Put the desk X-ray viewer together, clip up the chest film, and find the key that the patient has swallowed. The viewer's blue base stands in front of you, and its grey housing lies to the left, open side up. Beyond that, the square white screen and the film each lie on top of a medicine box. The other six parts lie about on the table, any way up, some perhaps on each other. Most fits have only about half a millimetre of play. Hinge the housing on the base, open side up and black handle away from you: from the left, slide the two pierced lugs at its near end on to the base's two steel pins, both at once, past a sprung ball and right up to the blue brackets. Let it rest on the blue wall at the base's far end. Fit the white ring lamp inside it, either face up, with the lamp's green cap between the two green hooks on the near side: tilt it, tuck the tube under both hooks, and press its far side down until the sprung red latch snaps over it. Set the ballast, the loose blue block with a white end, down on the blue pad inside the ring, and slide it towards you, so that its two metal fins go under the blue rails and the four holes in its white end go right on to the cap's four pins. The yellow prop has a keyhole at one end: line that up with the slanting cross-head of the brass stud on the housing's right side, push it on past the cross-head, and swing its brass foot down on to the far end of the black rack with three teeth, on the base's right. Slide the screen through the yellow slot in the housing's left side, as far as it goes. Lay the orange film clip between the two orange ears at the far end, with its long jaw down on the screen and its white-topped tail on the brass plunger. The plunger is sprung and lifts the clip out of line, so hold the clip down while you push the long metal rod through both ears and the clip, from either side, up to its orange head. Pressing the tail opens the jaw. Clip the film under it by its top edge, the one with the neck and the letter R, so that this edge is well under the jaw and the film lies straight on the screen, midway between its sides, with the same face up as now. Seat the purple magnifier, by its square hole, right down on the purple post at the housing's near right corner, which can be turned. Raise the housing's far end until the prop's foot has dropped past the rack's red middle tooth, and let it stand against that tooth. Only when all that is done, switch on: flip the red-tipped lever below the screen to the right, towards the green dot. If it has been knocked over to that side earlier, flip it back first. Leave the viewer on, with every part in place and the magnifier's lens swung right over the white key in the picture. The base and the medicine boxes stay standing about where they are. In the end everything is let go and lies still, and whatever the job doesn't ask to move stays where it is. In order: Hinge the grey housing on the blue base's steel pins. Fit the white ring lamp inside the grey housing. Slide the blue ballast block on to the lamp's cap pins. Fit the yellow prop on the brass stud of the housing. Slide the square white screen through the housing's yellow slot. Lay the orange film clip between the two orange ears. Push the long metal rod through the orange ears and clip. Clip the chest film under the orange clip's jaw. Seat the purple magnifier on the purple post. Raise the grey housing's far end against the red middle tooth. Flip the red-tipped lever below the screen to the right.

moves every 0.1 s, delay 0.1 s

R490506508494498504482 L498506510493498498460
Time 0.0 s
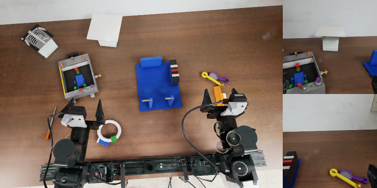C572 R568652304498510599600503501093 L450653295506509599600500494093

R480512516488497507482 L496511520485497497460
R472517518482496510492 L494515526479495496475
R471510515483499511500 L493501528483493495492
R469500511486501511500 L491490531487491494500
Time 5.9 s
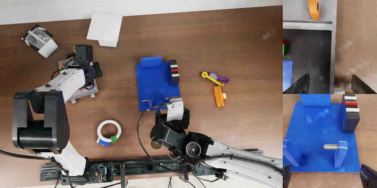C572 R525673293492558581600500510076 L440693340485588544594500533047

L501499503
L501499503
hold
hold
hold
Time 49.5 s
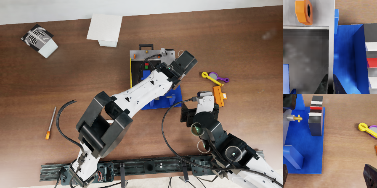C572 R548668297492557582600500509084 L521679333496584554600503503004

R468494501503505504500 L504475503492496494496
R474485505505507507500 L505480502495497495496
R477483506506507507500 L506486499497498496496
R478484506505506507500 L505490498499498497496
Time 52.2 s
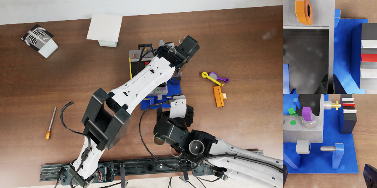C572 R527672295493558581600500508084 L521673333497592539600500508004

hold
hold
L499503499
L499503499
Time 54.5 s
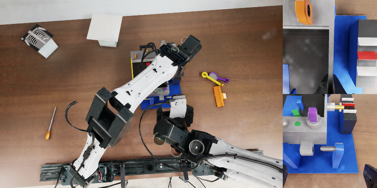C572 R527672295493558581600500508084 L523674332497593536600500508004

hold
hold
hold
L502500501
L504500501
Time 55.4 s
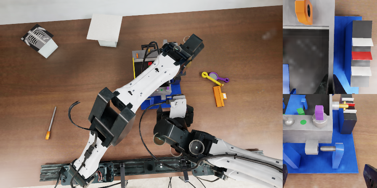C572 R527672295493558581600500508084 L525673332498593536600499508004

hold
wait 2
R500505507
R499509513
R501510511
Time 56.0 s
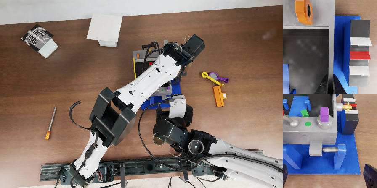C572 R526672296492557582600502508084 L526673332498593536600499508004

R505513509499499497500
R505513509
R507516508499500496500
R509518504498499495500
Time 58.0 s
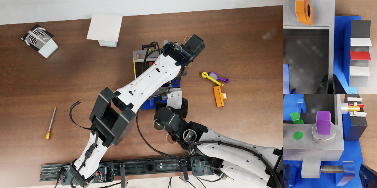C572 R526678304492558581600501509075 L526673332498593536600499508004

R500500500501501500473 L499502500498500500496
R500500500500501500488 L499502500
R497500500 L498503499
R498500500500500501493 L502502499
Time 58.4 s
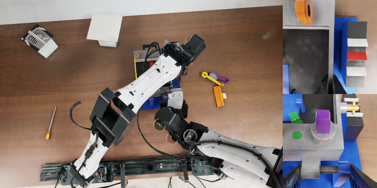C572 R527678305494557582600500508050 L527673333498593537600498509004

R499499500500499501493 L504502499
R500500500499499501490 L506501500
R500499500499499502493 L504502500
R500499499499498502491 L505501499
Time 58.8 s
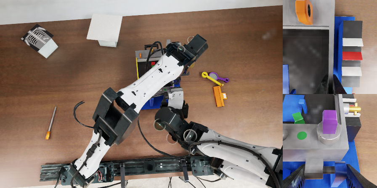C572 R528678305495557582600499506042 L529674333499593536600498508004

R499499499499498502494 L504501499
R500499499499498502491 L504501499
R500499499499498502493 L504501500
R501499499499498502489 L505500501
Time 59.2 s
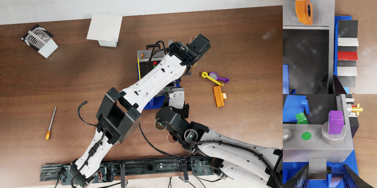C572 R528678305496557582600499506036 L530674333498593536600499508004

R502499499500498502489 L507499502
R502499499500498502489 L506498501
R502499499 L505498501
L505498500
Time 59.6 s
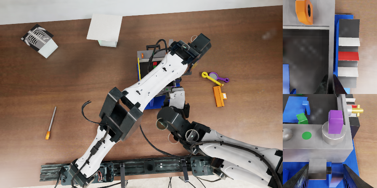C572 R528678305494557582600500507036 L530674333497594534600500508004

L505498500
L505498500
L505498500
L504498500
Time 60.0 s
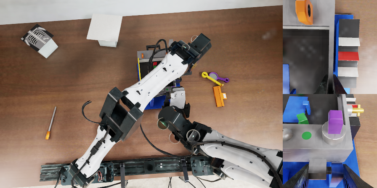C572 R529678305493557582600500508036 L530675333497594534600500509004

L504498500
L503498501
L503498501
L503498501
L503498501
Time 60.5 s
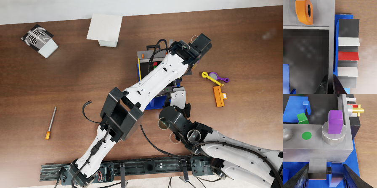C572 R529678305493557581600500509036 L531675333497594534600500509004

R499498497500501500514 L504500501499500499496
R499497495500500500512 L504503501498500499496
R499495494500501501508 L504502501498500499520
R497493494 L504502501499501498520
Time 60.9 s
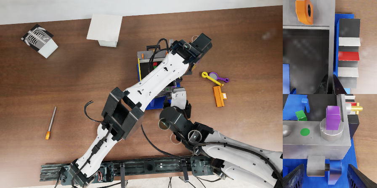C572 R530678304493559581600500509047 L531675333496594533600501510007

R497494496 L502502499499501498514
R497494500 L496507497497500500500
R498494502503502501500 L495507497496500501500
R498494502503501500500 L495507497496500501500
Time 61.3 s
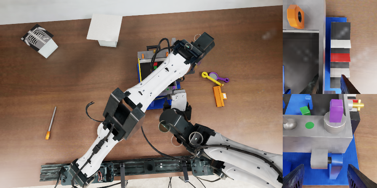C572 R529678302492559580600501510047 L533673334498594535600499509023

R499495502 L495507497496500501500
R499495502 L496507497496500500500
R500495503 L497507497497500500500
R500496502 L498506496
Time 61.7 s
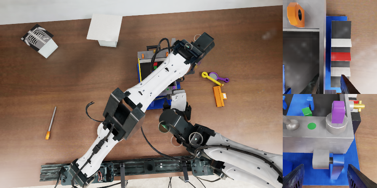C572 R529678302491559580599501510047 L533674334498594534600499509023

R500497502 L498506497
R499498502 L498503499
R499498502 L499502499
L498501500
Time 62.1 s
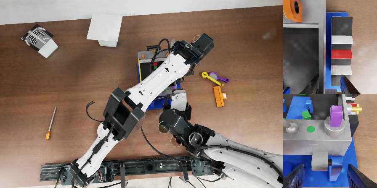C572 R529677302492557582600500509047 L533675333498595532600499508023

hold
hold
L499499501
L499499501
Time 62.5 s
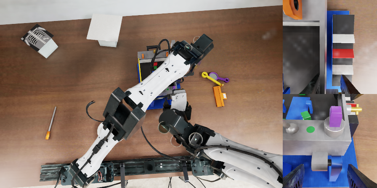C572 R529677302493557582600500509047 L533675332498595532600500508023

L500498502
L500496502
L500496502
L500496502
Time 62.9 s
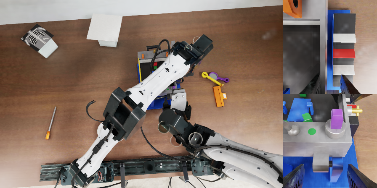C572 R529677303492557582600501509047 L533676332497595531600500508023

L500496502
L501496502
L501496501
L501496501
L501496501
L500482496504500500500
L500469492506500501500
L499460489508500501500
L498464492508499500500
L501466491508500500500
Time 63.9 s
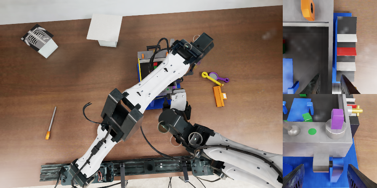C572 R529677303492557582600501509047 L531672332496594533600501509023

L500474489507499502500
L499480488505499503500
L499482489505498502500
L499482491505498501500
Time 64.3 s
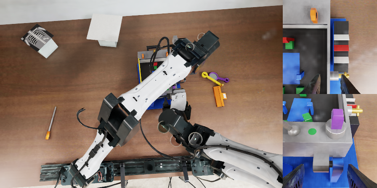C572 R529677303492557582600501509047 L532664330497592539600500508023

L499482492505498501500
L499489493503499501500
L500497495
L501501496500499501500
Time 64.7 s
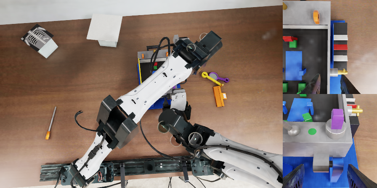C572 R529677303492557582600501509047 L532660329497591542600499508023

L501504497
L501503497
L501503497
L501503497
L501503497
L502503497
L501503497
L501503497
L501503497
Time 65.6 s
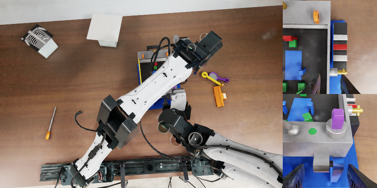C572 R529677303492557582600501509047 L532660329497591542600499509023

L500503498
L499503499
L498503500
L499503500
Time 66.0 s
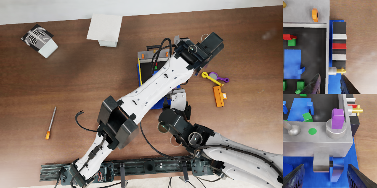C572 R529677303492557582600501509047 L533660329497591542600499509023

L499503500
L499503500
L499503500
L500503500
L500503500
L500503500
L500503500
L500503500
L500503500
L500503500
L500502500
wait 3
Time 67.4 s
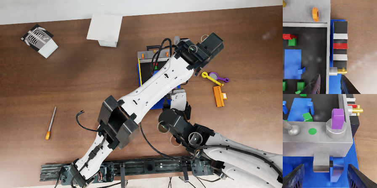C572 R529677303492557582600501509047 L532661329496591542600500509023

hold
hold
R501500499500500500476
R502500500500500500476
R501500500500500501489
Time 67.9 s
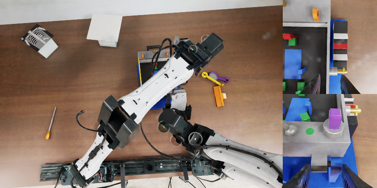C572 R530677303494557582600499508033 L532661329496591542600500509023

R498500499499498502494
R498500499499498502494
R497500499500498502494
R498500499500498502504
R498500499
R498500499
R498500499
R498500499
R498500499
R498500499
R498500499
R498500499500498501521
R498500499500498501521
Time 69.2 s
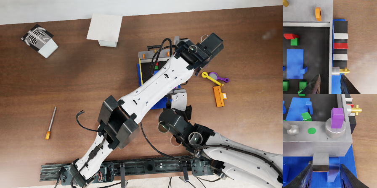C572 R530677303494557582600499508030 L532661329496591542600500509023

R500501498500499500512
R504501499
R504501499
R504502499
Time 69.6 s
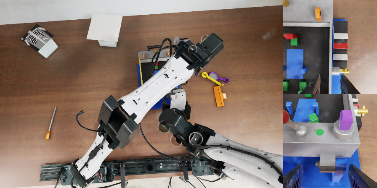C572 R528676303490557581599502511050 L532661329496591542600500509023

R502489493501502501500
R499476487503503503500
R496471485504504506500 L488494493498502499531
R494469489505505508500 L477488485496504500531
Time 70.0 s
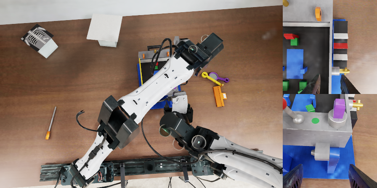C572 R530676299492560580599498512050 L532661329496591542600500509023

R496473491505505507500 L470481478495507500514
R499484495503504505500 L467465478497507496500
R500493498502503503500 L465460479498508495500
R502499500500502500500 L466464479498508495500
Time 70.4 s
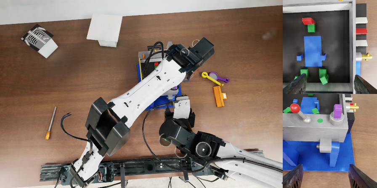C572 R530671294491558581599501511050 L523661322494593535600505504053

L467473477497509496500
L466479475495509497500
L466480475495509497500
L465482474495509497500
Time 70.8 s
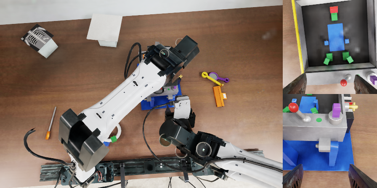C572 R530671294491558581599501510050 L512654315496595532600505497053

L463485472495510497500
R499498501 L464487472495510497500
R499498501 L464491471495510498500
R499498501 L464495471495510498500
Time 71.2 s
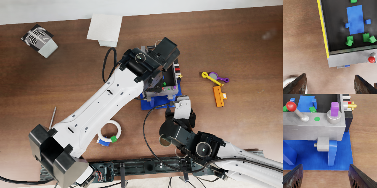C572 R531672294492558581600501510050 L500651308498596527599504490053

R498498500 L465498471495510498500
R498498500 L465502472495510497500
R498498501 L466505471495510497500
R498498501 L468506472495510497500
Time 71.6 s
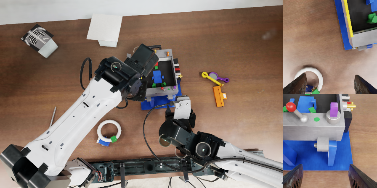C572 R530671294492558581600501509050 L488652300499598521598505483053

L470509473496511497500
L470512473496511497500
L471514474496510497500
L472515476496510497500
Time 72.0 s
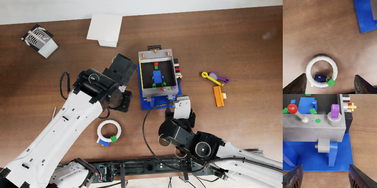C572 R530671294492558581600501509050 L476656292499599515597505476053

L473517476496510496500
L474518476497510496500
L475520476497511496500
L475521476497511497500
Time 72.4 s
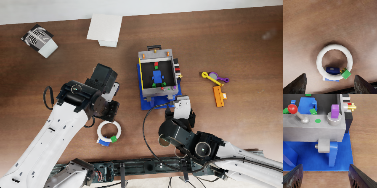C572 R530671294492558581600501509050 L466662285499600510596504471053

L477521477497511497500
L481522481498510496500
L486522485499509496500
L490520487499508496500
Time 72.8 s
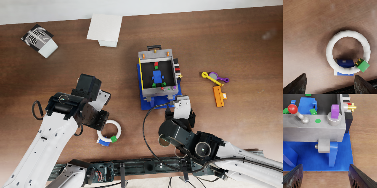C572 R530671294492558581600501509050 L456670279500600505593502464053

L495516488500507496500
L499513492501505496500
L502512495502504496500
L503512496501502496500
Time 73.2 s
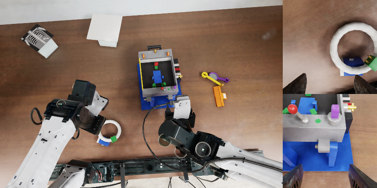C572 R530671294492558581600501509050 L453675276500600503592501460053

L503511496501501496500
L503511496501501496500
L503511496500501496500
L503511495500501497500
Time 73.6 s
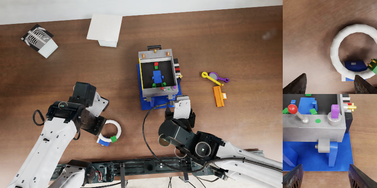C572 R530671294492558581600501509050 L453679276500600504591502458053

L503510495500501497500
L503508495499501497500
L503505495499501497500
L503504496500500497500
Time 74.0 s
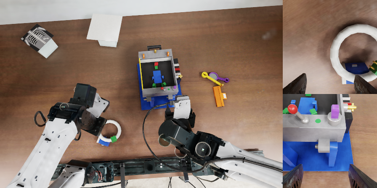C572 R530671294492558581600501509050 L453680276500600504591501458053

L503503496500500497500
L503503496500500497500
L503502497500500497500
L503500499
